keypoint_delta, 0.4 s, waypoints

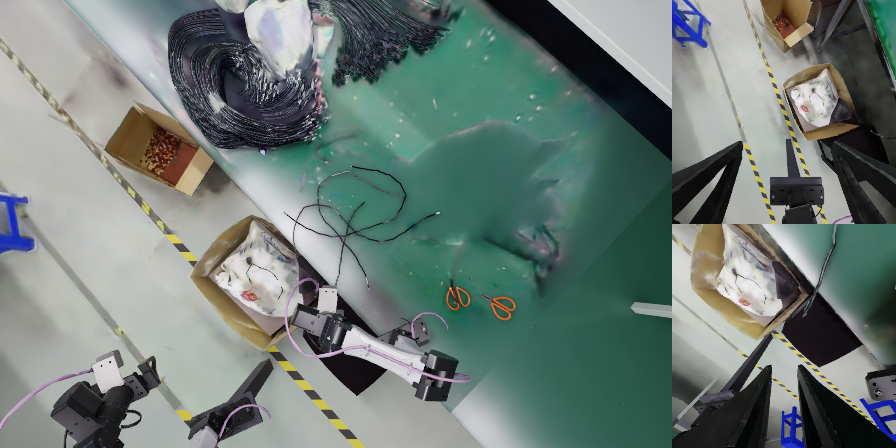R -44 1100 -132, -17 99 2, 98 17 -5, 25. L -508 935 -240, -17 89 41, 92 -1 40, 90. Camera 1235, 0 99 14, 100 0 0

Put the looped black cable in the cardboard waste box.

R503585534539512510543496479 L500500500
